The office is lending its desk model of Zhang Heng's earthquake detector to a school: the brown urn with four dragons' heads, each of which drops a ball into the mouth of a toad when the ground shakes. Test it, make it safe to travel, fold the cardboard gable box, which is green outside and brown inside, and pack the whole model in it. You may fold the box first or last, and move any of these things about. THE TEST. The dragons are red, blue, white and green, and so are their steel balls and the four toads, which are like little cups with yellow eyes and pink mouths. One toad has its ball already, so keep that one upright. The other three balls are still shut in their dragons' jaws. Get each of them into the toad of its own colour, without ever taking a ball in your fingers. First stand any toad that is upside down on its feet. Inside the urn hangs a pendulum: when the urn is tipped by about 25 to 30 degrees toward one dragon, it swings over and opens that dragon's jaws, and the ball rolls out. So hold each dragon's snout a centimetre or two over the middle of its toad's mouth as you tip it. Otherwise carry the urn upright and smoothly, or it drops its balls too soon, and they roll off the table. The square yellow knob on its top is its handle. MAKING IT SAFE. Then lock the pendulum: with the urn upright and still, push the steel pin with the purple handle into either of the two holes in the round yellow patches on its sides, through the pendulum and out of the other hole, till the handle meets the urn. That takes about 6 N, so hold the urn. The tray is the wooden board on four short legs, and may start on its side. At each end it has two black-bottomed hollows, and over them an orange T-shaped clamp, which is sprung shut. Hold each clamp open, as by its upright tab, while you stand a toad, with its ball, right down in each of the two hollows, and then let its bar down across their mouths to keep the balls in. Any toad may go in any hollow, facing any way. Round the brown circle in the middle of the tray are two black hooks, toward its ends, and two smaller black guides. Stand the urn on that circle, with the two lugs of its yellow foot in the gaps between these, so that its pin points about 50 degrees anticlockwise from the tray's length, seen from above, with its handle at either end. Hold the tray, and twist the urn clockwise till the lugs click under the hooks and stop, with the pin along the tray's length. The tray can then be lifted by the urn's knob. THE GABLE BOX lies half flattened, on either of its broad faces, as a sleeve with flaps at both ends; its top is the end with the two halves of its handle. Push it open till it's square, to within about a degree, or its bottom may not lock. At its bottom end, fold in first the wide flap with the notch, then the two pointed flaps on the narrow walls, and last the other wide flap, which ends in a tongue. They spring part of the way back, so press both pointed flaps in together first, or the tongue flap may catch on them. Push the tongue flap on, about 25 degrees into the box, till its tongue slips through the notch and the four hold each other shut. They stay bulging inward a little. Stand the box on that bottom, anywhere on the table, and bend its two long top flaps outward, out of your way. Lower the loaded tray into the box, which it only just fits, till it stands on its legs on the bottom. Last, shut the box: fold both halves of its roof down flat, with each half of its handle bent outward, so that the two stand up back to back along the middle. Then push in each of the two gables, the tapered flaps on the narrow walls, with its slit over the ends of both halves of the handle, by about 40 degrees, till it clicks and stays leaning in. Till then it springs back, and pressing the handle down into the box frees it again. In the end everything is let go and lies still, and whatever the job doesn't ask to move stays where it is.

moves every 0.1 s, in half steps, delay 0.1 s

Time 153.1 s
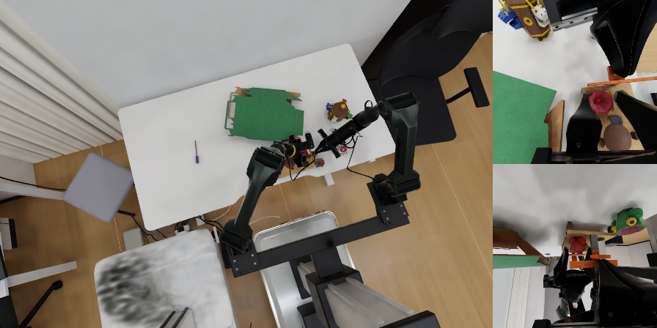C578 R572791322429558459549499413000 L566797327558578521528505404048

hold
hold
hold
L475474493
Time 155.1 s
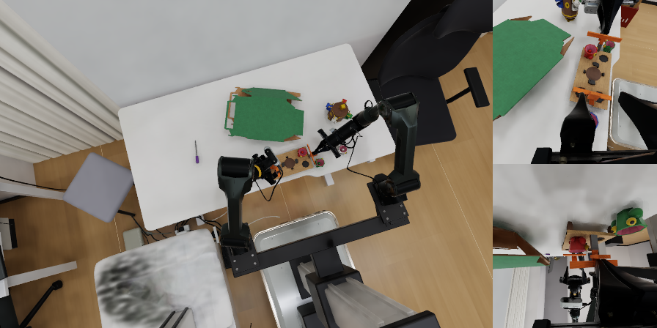C578 R572791322429558459549499413000 L528785307555574539560498420058

L455528468497484507500
L463526470496488509500
L465526471496490509500
L470522471496492509500
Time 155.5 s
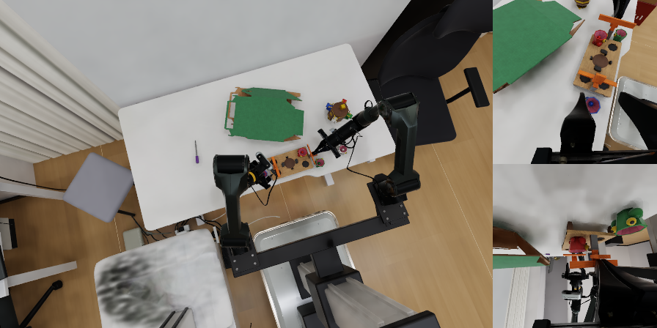C578 R572791322429558459549499413000 L520788303548576544568499427058

L475520473497494507500
L479516475497494507500
L481516478495494506500
L481514478496496505500
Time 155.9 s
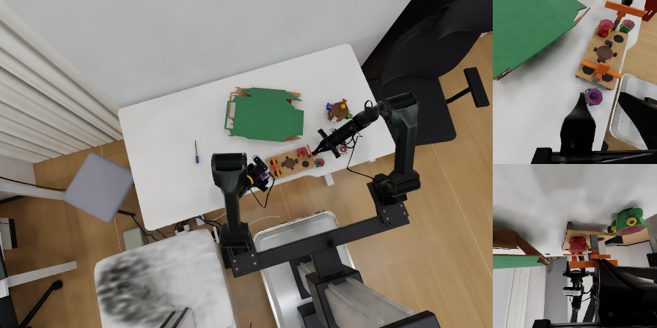C578 R572791322429558459549499413000 L517790301544578545571502429058

L483514479496496505500
L484514477496496505500
L488512479496496505500
L493510481
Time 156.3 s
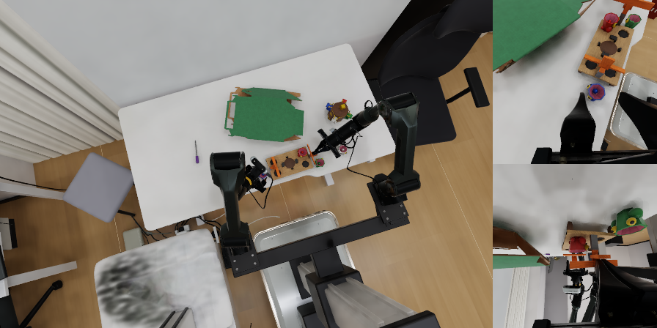C578 R572791322429558459549499413000 L514792300541579546573503431058

L497506483
L499506484
L499506484
L499506484
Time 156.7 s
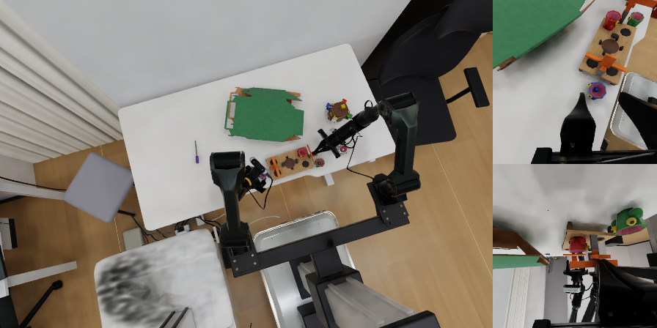C578 R572791322429558459549499413000 L514792300540579547573503432058

L500504487
L500502491
L500502496
hold
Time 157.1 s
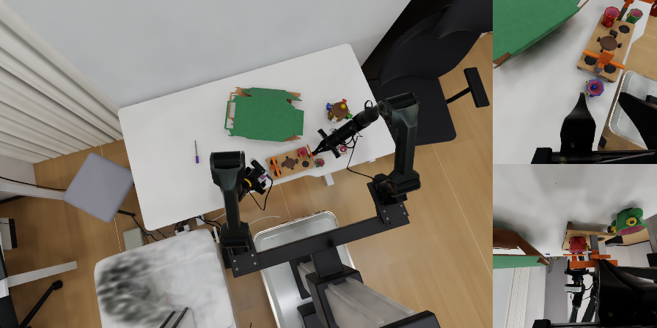C578 R572791322429558459549499413000 L514793298539580545573503432058

hold
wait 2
L513524510501502498500
L523544517500502496500
L528550526
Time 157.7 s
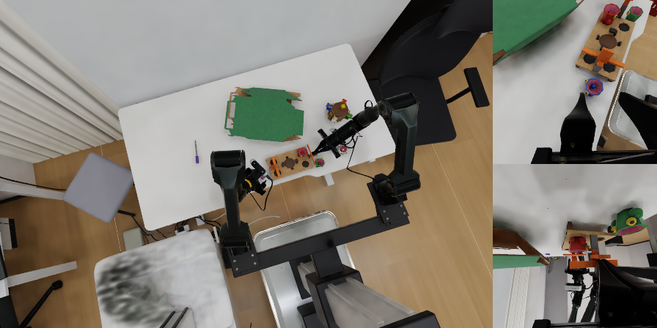C578 R572791322429558459549499413000 L515795297540580544573501432058

L526542530
L522534528
L514522522
L508510517
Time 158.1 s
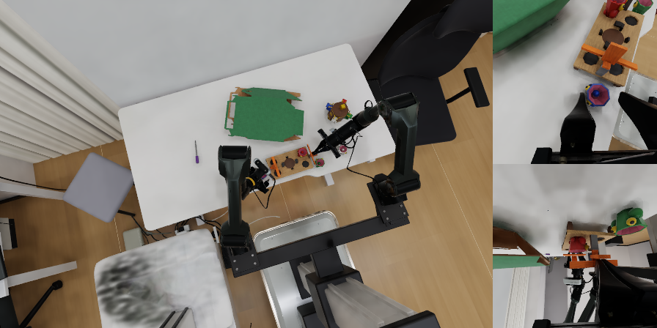C578 R572791322429558459549499413000 L518802300541580544572501431058

L503502512
L504500511503498499476
L504500511503498499476
L504500511503500499488
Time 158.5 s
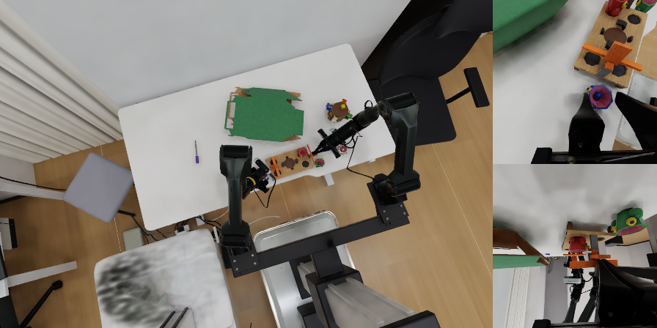C578 R572791322429558459549499413000 L519803301541580544572501431043

L501500507501500498494
L502500505501500498494
L499500502500500500494
L500500500500500500504
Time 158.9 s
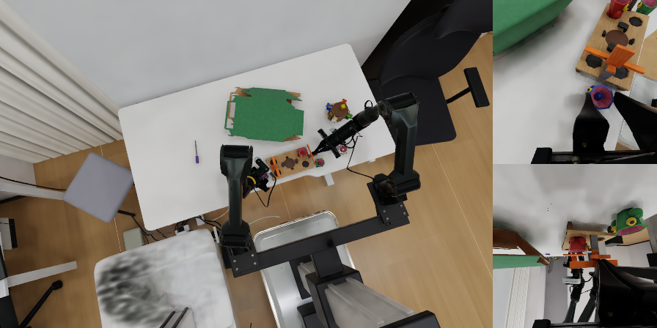C578 R572791322429558459549499413000 L519803302541579545573501431040

hold
L500476500
L500450500
L499454497
L501472494
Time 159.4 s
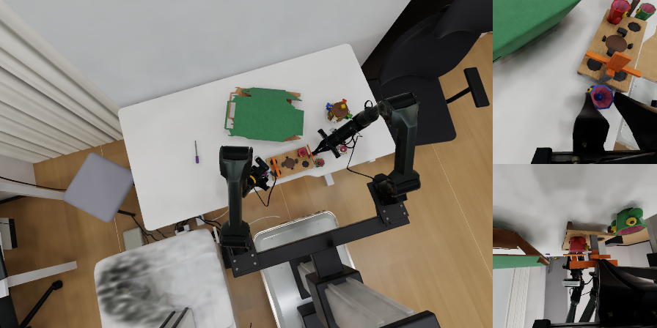C578 R572791322429558459549499413000 L519800303541579546573502432040

L502490490
L502492492
L502492492
L502492492
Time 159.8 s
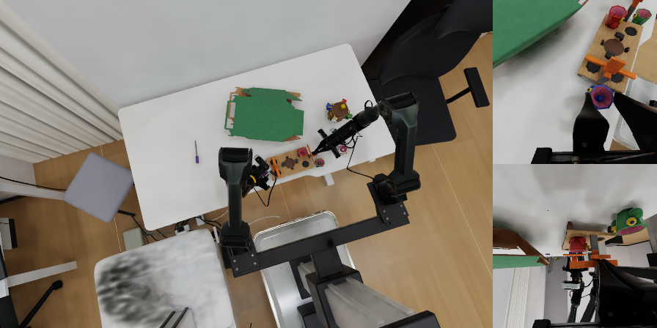C578 R572791322429558459549499413000 L519798303541579546573501432040

L503494495
L502498496
hold
hold
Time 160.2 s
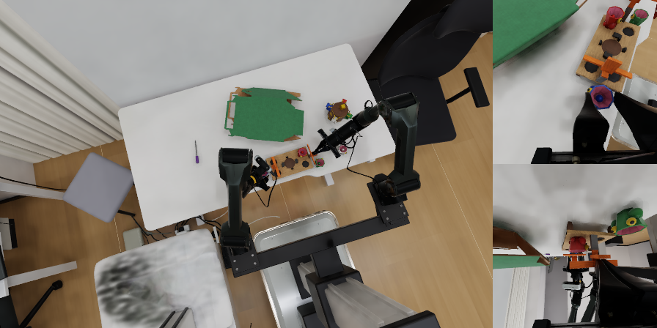C578 R572791322429558459549499413000 L519797302541579545573501431040

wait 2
L524474480497514497500
L548448463494530495500
L568442457494542495500
L575448462495546496500
L578466483498542499500
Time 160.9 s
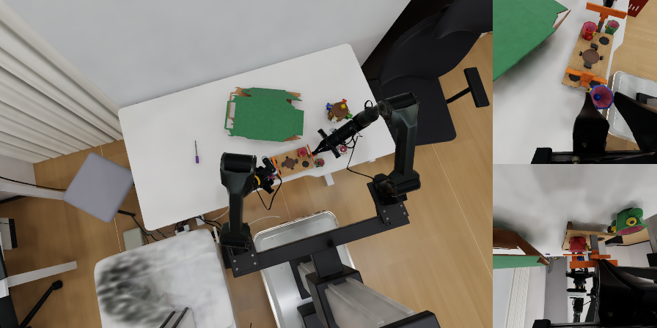C578 R572791322429558459549499413000 L527790297550579536560498420040

L581478506503540499500
L567488522504530500500
L564496534504522500500
L567504542504520502500
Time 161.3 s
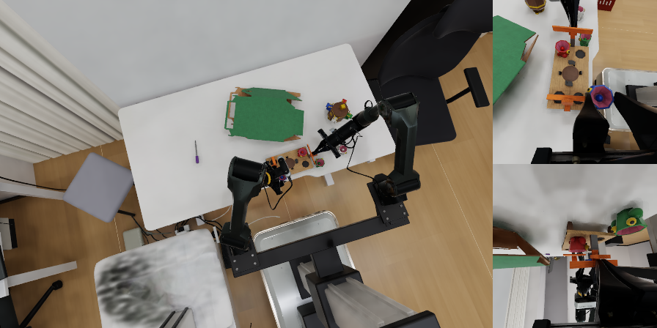C578 R572791322429558459549499413000 L539786297557579524541498409040

L572510549503518503500
L573520547500516504500
L571524546500512504500
L569524545500510504500
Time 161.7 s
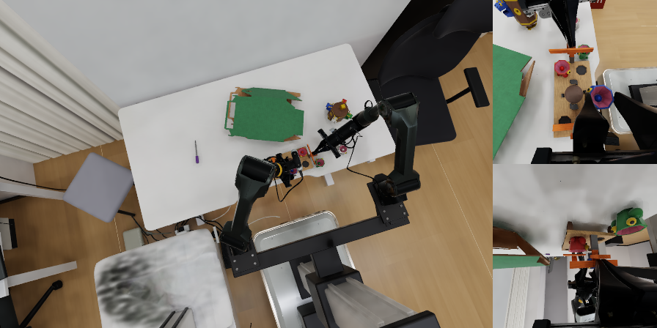C578 R572791322429558459549499413000 L552787304559579519530501405040

L547520533501506503500
L540520527
L537522526
L538520527501500503500
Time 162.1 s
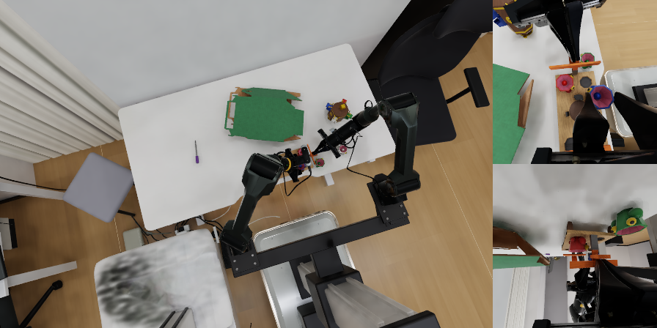C578 R572791322429558459549499413000 L560789309558580517526502403040

L535518525
L528516521
L523514517
L519512515
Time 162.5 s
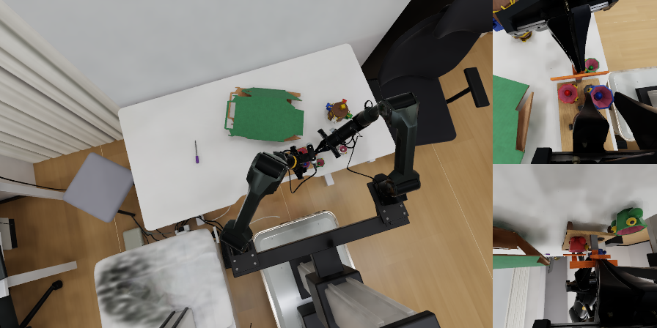C578 R572791322429558459549499413000 L565792312558580517525502403040

L519512515
L514516513
L508520510
L504520506
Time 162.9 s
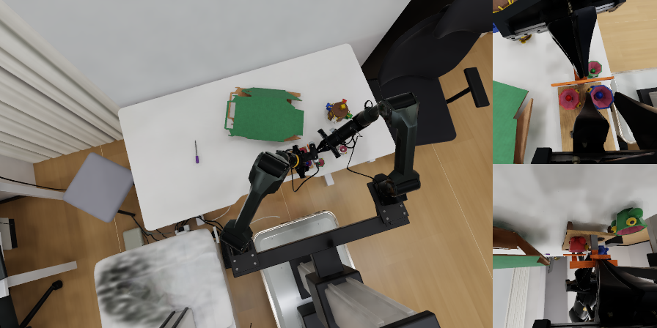C578 R572791322429558459549499413000 L567793313557580517525502403040

L503514508
L505508509
L505504509
L505504509
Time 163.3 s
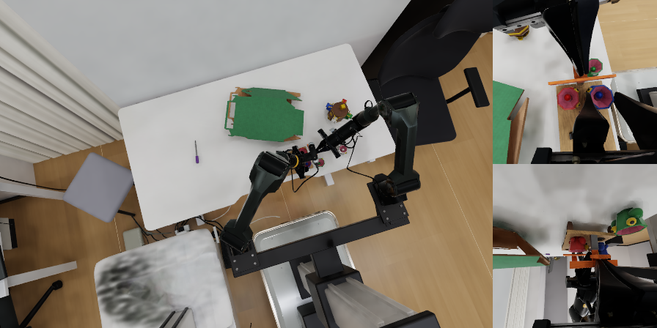C578 R572791322429558459549499413000 L567795313557581516525502403040

L505504509
L505504509
L504504506
L502502505
hold
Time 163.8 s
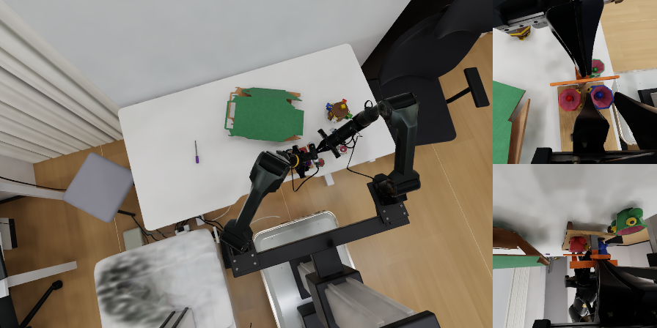C578 R572791322429558459549499413000 L568795314557580517526502403040

hold
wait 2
L501504498
L501508498
L503506499
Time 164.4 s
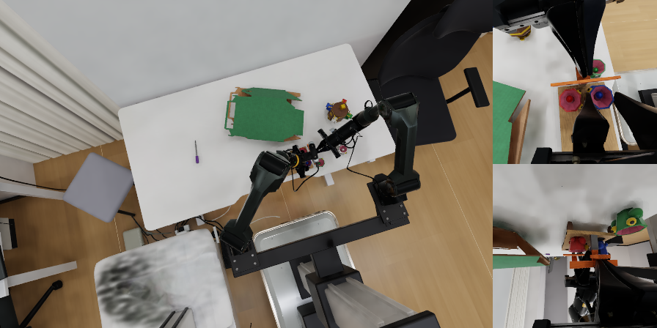C578 R572791322429558459549499413000 L568796314557580517526502404040

hold
L503502499
L503506499
L503508499
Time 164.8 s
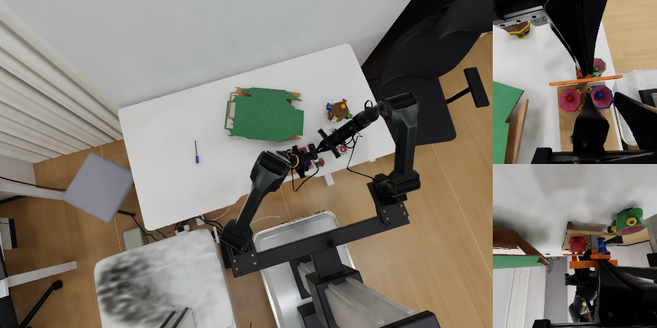C578 R572791322429558459549499413000 L568797314557580517526502404040

L503510499
L503506499
hold
hold
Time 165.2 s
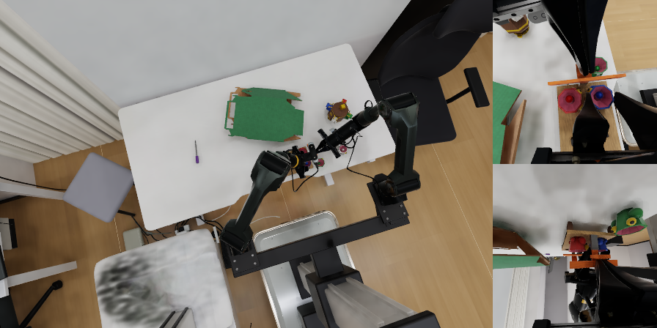C578 R572791322429558459549499413000 L568798314557580517526502404040

hold
hold
L501502498500502500514
L501502498500502500507
hold
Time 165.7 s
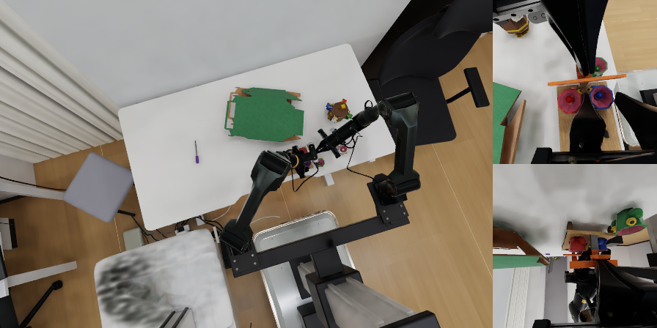C578 R572791322429558459549499413000 L568798314557580517526502404047

hold
hold
hold
hold
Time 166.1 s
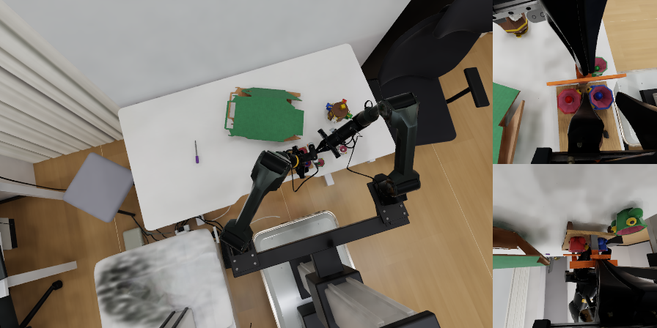C578 R572791322429558459549499413000 L568798314557580517526502403047

L478470494
L458444492
L434440485
L426450484
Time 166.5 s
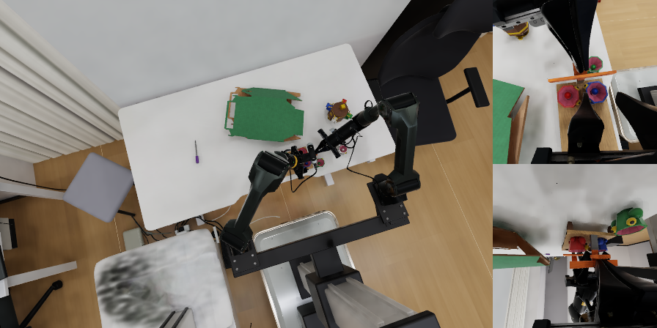C578 R572791322429558459549499413000 L565794313557580516524503403047

L429466483
L440478483
L449484486
L458488487
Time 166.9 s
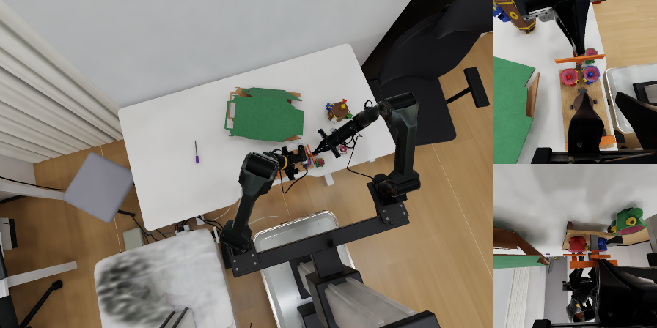C578 R572791322429558459549499413000 L554789310557580517525502403047

L465490490
L471490491
L475490493
L477492494
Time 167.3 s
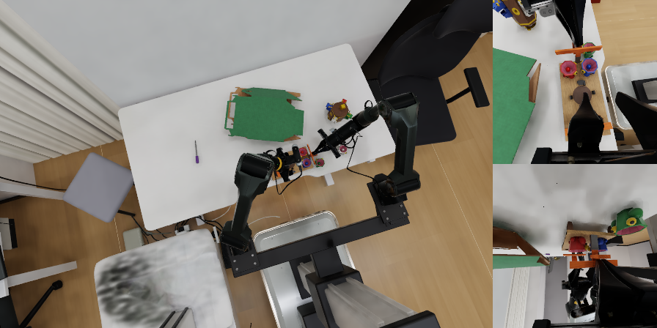C578 R572791322429558459549499413000 L549788309557580517525502403047

L477492494
L477492492
L479492493
L485494495
